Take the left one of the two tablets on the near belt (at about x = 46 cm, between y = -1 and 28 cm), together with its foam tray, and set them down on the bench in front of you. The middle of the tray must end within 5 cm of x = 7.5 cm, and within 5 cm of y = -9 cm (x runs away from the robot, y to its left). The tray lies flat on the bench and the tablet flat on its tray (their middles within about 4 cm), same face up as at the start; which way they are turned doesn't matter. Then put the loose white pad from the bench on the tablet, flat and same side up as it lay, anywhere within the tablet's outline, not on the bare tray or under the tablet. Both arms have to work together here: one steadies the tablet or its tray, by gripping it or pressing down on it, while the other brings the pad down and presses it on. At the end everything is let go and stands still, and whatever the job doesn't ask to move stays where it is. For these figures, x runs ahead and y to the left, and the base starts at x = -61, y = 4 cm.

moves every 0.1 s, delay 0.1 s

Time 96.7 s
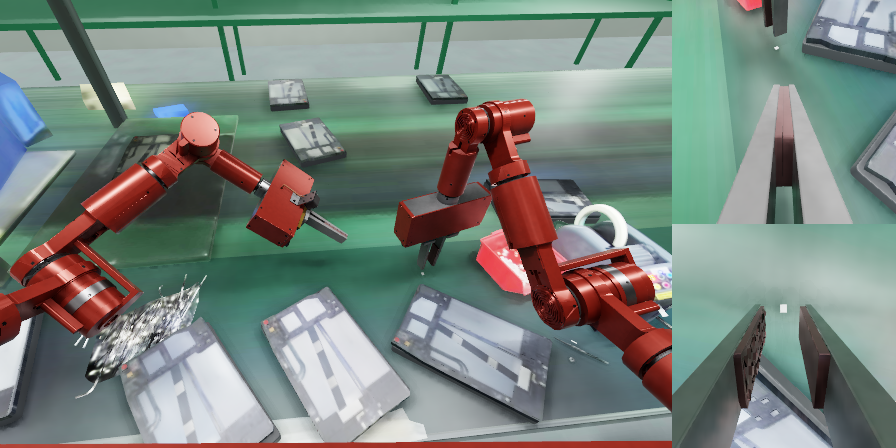C545 R548633355499600500593501536019e577592308 L505618359581558486483500401000e409584313 E500545

R500503500
R500504500
R500504500
R500504500
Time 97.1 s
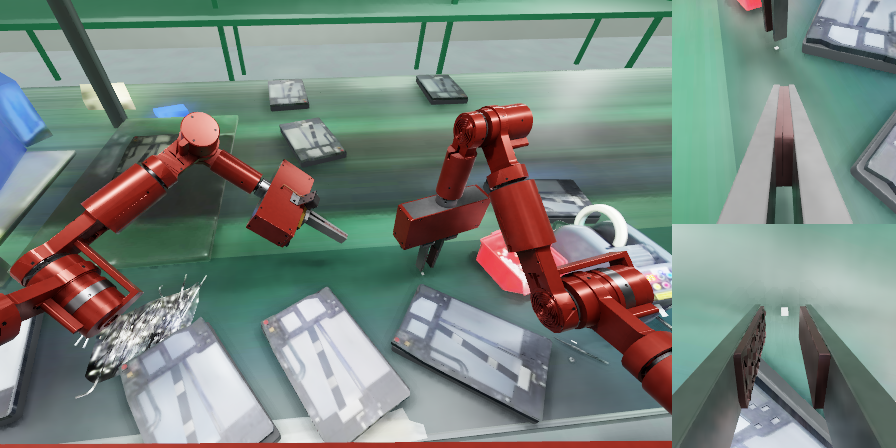C545 R548634355499600500593501536019e577593307 L505618359581558486483500401000e409584313 E500545

R500503500
R500503500
R500504500
R500504500e495503496
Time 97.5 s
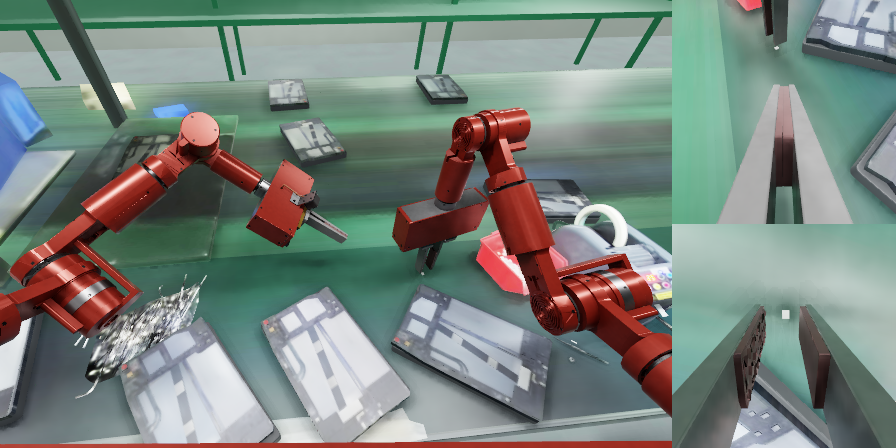C545 R548636355499600500593501536019e577594307 L505618359581558486483500401000e409584313 E500545

R500503500e495503497
R500503500
R500504500
R500504500
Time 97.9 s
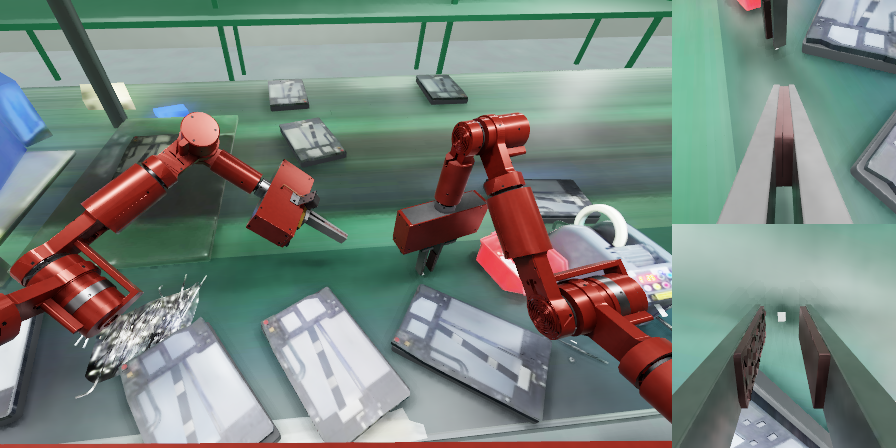C545 R548638355499600500594501535019e576595306 L505618359581558486483500401000e409584313 E500545

R500503500
R500502500
R500502500
R500502500
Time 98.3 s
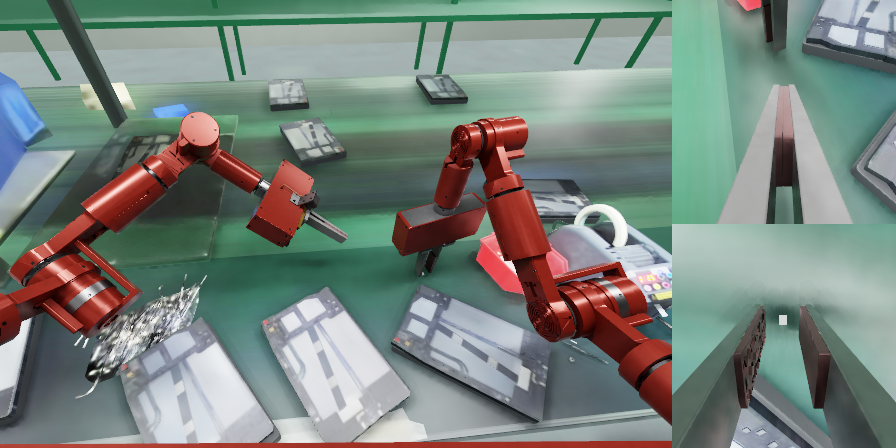C545 R548639355499600500593501535019e576596305 L505618359581558486483500401000e409584313 E500545

R500502500
R500502500
R500502500
R500502500
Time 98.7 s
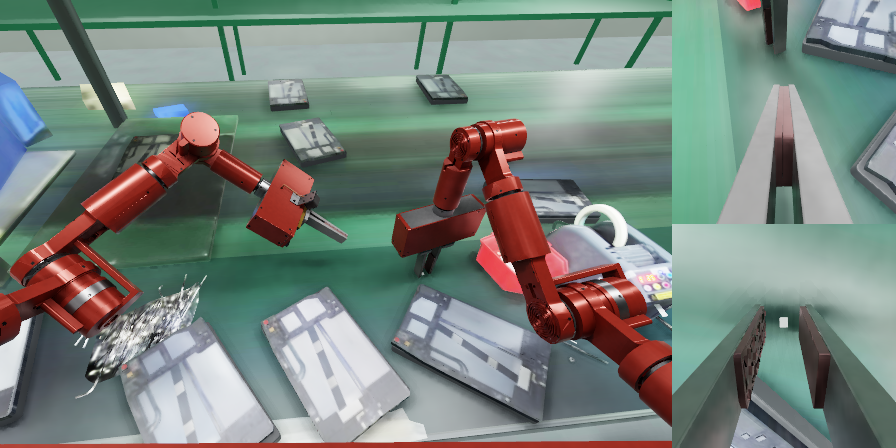C545 R548640355499600500593501536019e576597305 L505618359581558486483500401000e409584313 E500545

R500502500
R500502500
R500502500
R500502500
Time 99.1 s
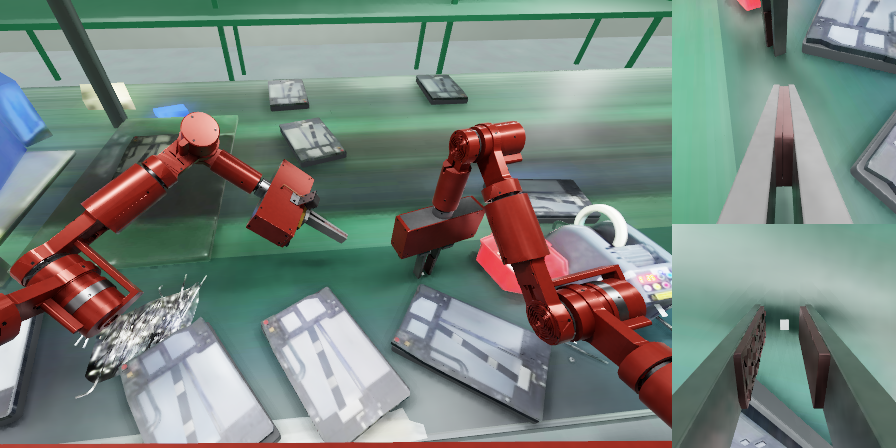C545 R548641355499600500593501536019e576597305 L505618359581558486483500401000e409584313 E500545

R500502500
R500502500
R500500500
R500500500
R500500500
R500498500
hold
R500500500500500500495
R500500500500500500495
R501500500500500500492
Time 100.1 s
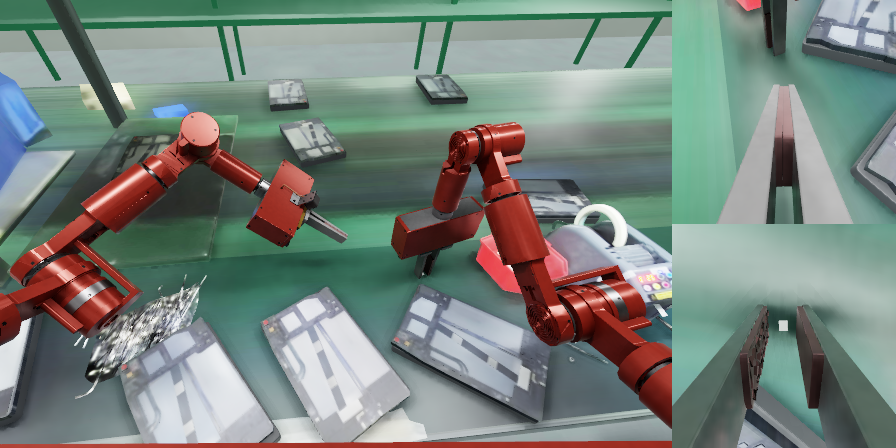C545 R548641355499600500593501536015e576597304 L505618359581558486483500401000e409584313 E500545

R500500499500500500493
R500500499500500500495
R500500500500500500495
hold
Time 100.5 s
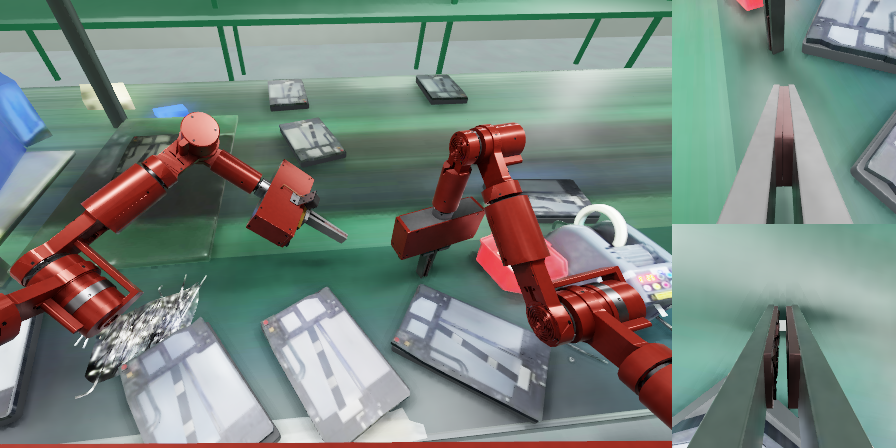C545 R548641355499600500593501536004e576597304 L505618359581558486483500401000e409584313 E500545

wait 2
R501500500500500500505
hold
R500497500
R500493500
R500487500
R500483500
R500477500
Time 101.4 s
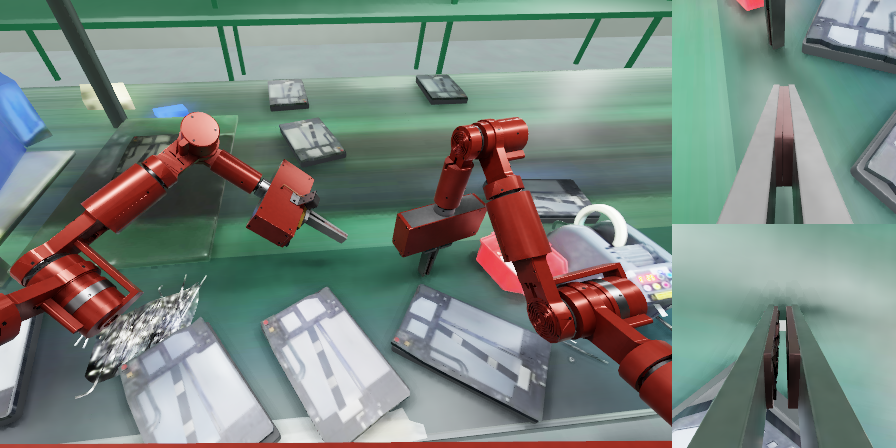C545 R548638355499600499593501536004e576596305 L505618359581558486483500401000e409584313 E500545

R500473501
R499484501
R499495500
hold
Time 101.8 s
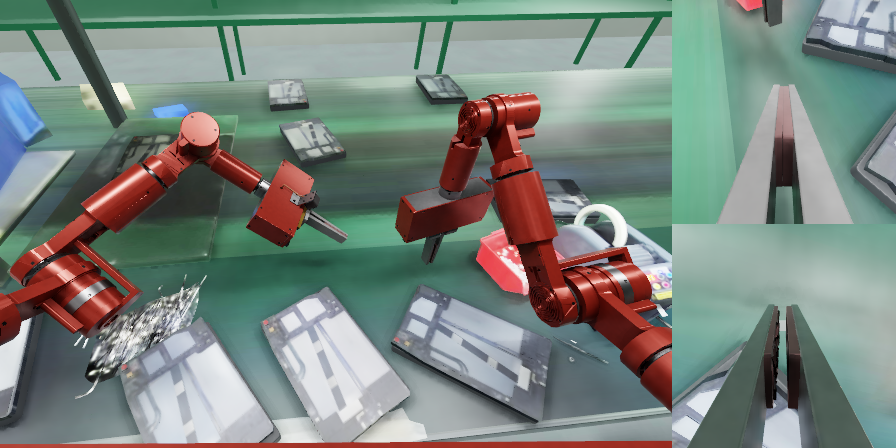C545 R548630355499600500593501536004e576591308 L505618359581558486483500401000e409584313 E500545

hold
hold
R502500497 L504501497
R504500493500498500500 L509502493
R504500493500497500500 L510503492
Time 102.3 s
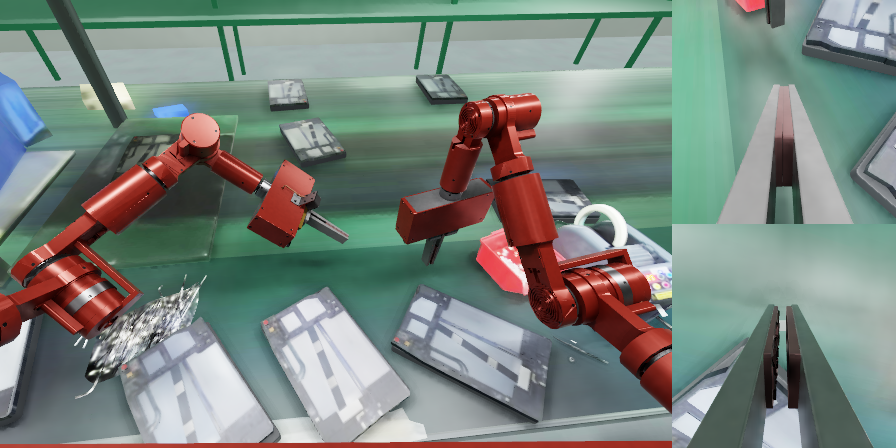C545 R549630354499600500593501536004e576592307 L506618358581557486483500401000e409585313 E500545

R505500493500497500500 L509503492
R505500493 L510503491
R505500492500498500500 L510503491
R505500492500497500500 L510503491
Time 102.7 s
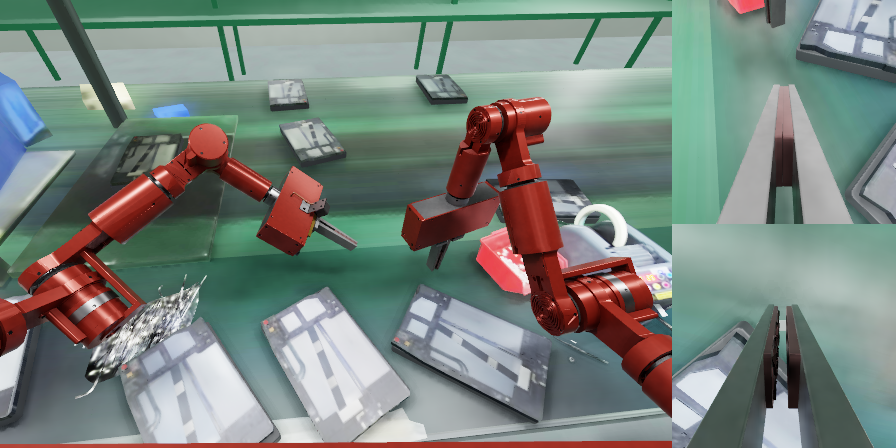C545 R551630351499600500592501540004e578595306 L511619355581557486483500401000e410588312 E500545

R505500492499497500500 L510503491
R504500493500497500500 L510503492e498500500
R505500493500497500500 L510503492e498499501
R505500492 L509503492
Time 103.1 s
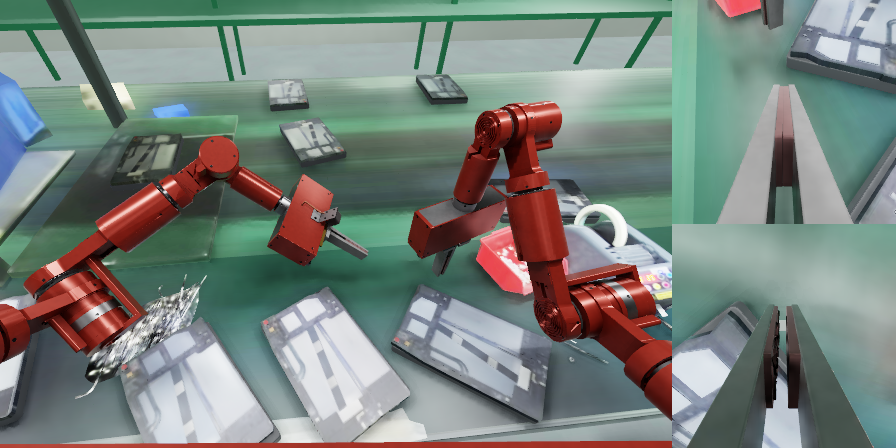C545 R553630348499600500590501544004e579597305 L516621350581557486483499401000e411589311 E500545

R505500492500498500500 L509503491
R505500492500497500500 L510503491
R505500492500497500500 L510503491
R504500493500497500500 L510502491
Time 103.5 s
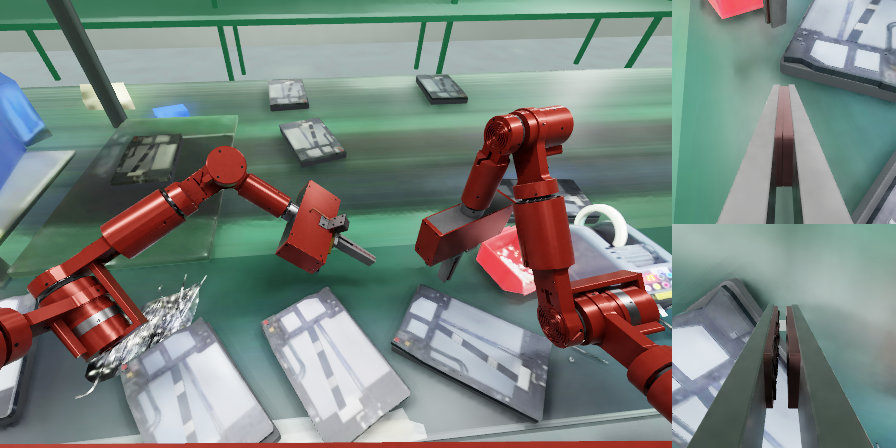C545 R555630344499600500588501547004e581599304 L519622347581557486483500401000e412591310 E500545

R505500493500497500500 L510502492
R505500492 L510503491
R505500492500498500500e500505496 L510503491
R504500493500497500500 L510503491e502500500
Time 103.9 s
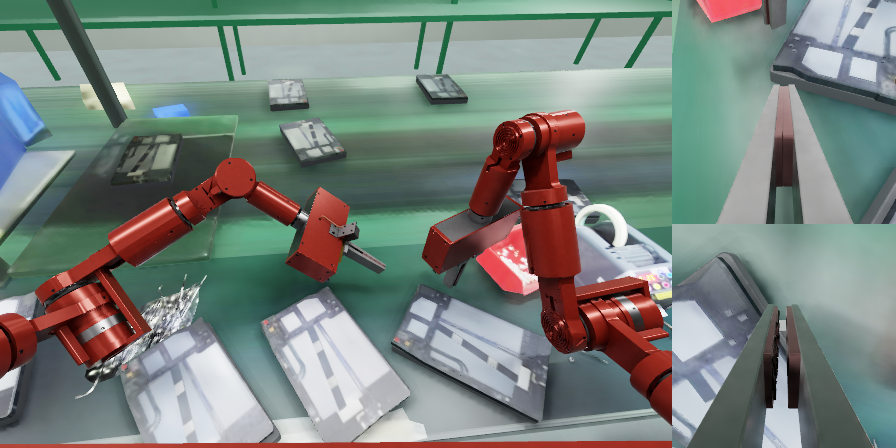C545 R557630341499600500586501551004e583602303 L524623344581557486483500401000e413592309 E500545

R504500492500497500500 L510503491e503500500
R505500492 L510502492
R505500493500498500500 L510503492501500501500
R505500493500497500500 L510503491
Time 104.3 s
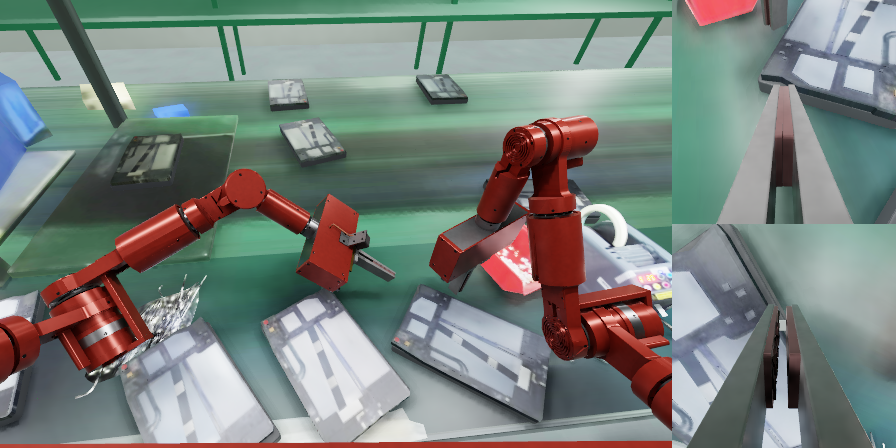C545 R559630337499600500584501554004e583604302 L528625340580558486483500401000e415593309 E500545

R505500492500497500500 L510503492
R505500491 L510503492
R506500490500498500500 L510503491
R506500491 L509503492e508508494
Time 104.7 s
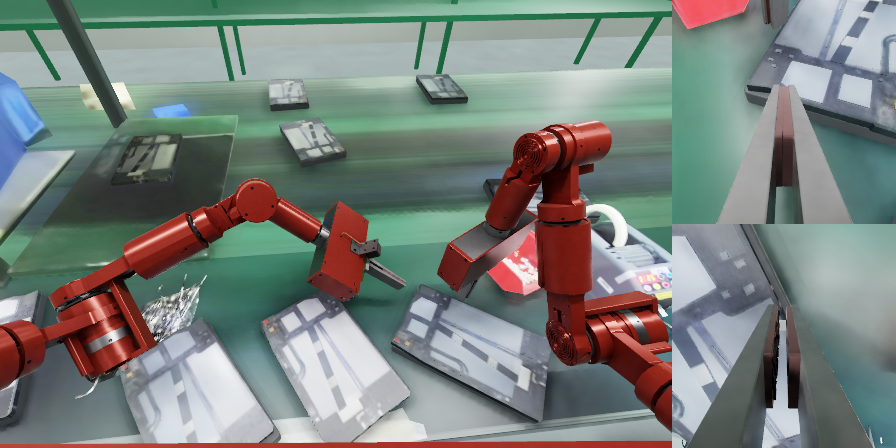C545 R561630334499600500582501557004e585606301 L533626336580558487483500401000e417595308 E500545

R506501491 L508503493e508508494
R507501489 L508503493
R507500488 L507503494
R507500489 L507504494
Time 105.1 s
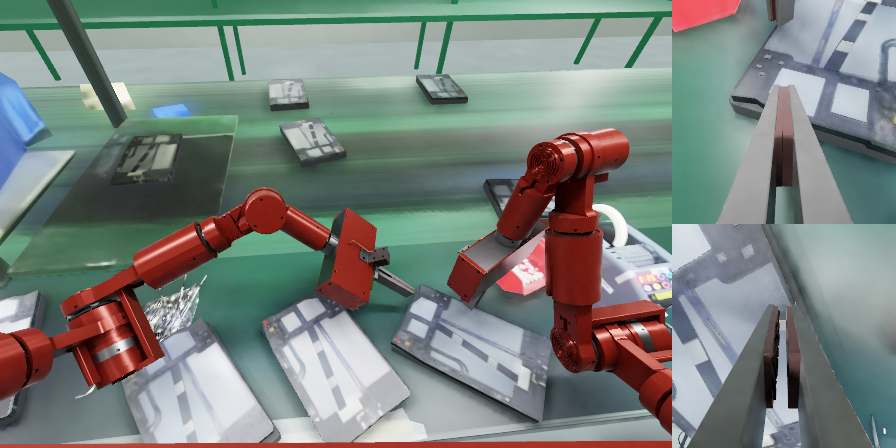C545 R564631329499600500582501558004e588608299 L536628333580558487483500401000e420597306 E500545

R507500489 L508504493
R507500489 L507503493
R505500494 L504502496
R504500495 L504502497
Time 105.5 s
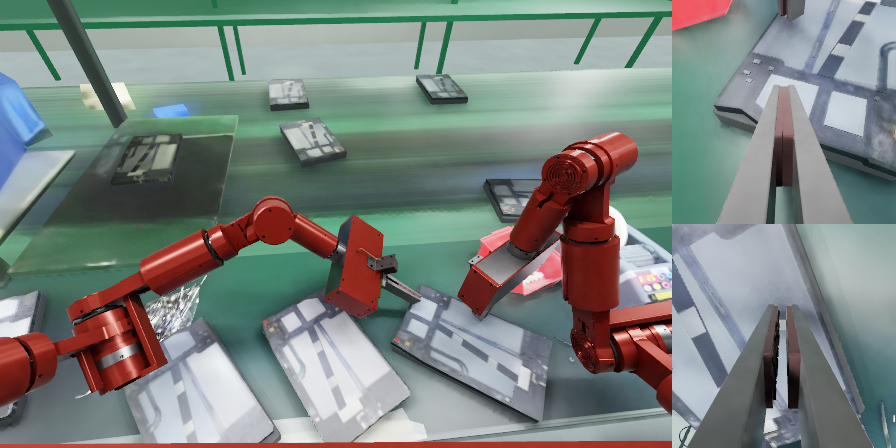C545 R566631324499600499582501558004e595608299 L539629331580558487483500401000e422598305 E500545

R505500492 L505502496e506506494
R506500493 L505502495e506506494
R504500494 L505503496
R503500495 L504502497
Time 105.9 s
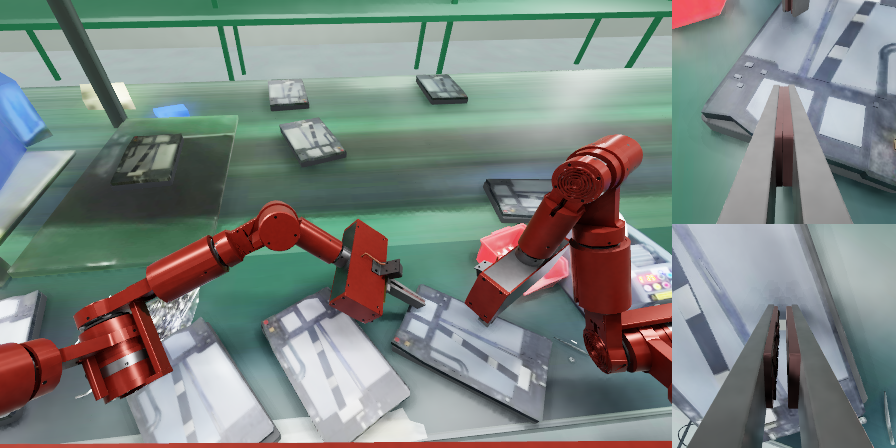C545 R568631321499600499582501558004e600608299 L541630329580558487483500401000e424600303 E500545

R503501496 L502503498
R502501497 L501505499
R501501498 L502505499
R501501498 L502504498
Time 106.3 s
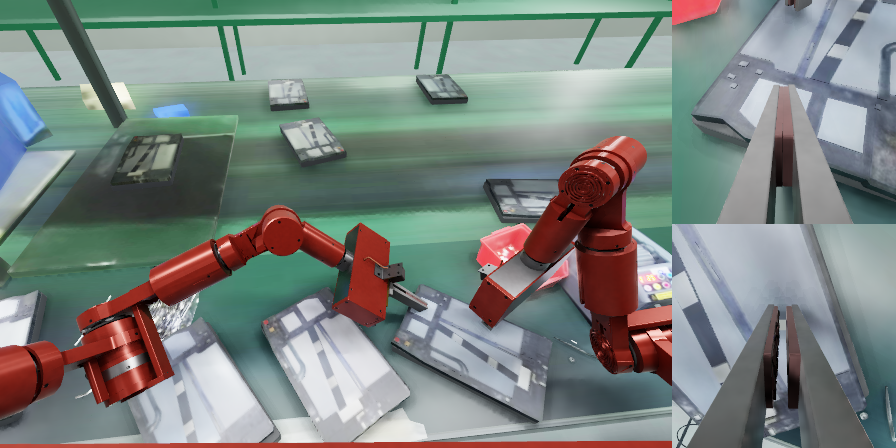C545 R569631320499600500582501558004e602608299 L542632328580558487484500401000e425601302 E500545

R501501498e510496502 L501504498
R501501499e512495503 L501504500
R502500499 L501503500
R501501499 L500504499
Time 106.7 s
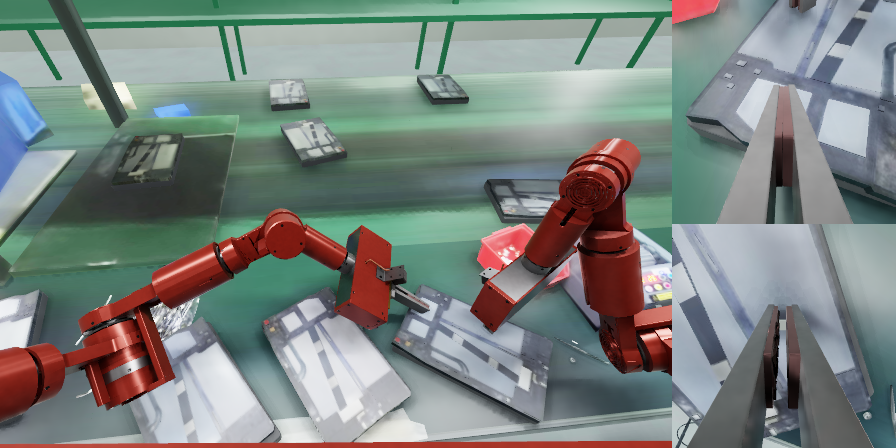C545 R570632319499600499582501558004e605608299 L543633328581557487484500401000e425601302 E500545

R500502500 L500505499
L499504500
R500502500e509496502 L499503500
R500504500e511496502 L500502499e502504496
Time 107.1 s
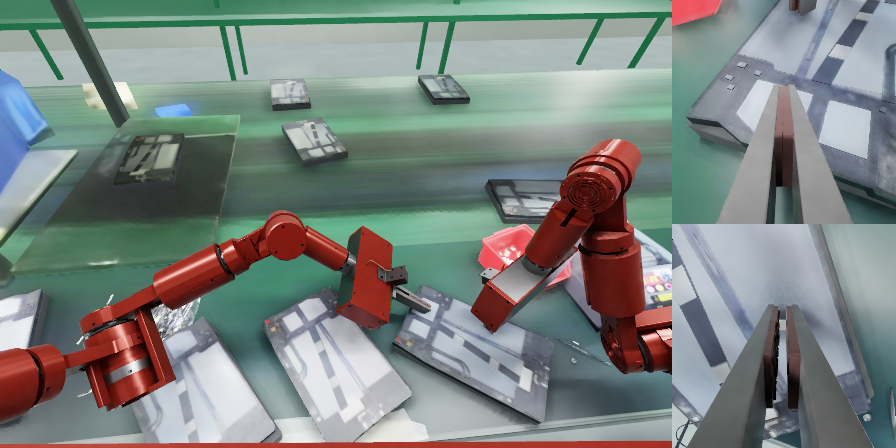C545 R570633319499600499582501558004e605608299 L544633328581557487484501401000e426601302 E500545

R501503500 L499502499
R500503500 L499503499
R500504501 L499503499
R500503501 L499502499
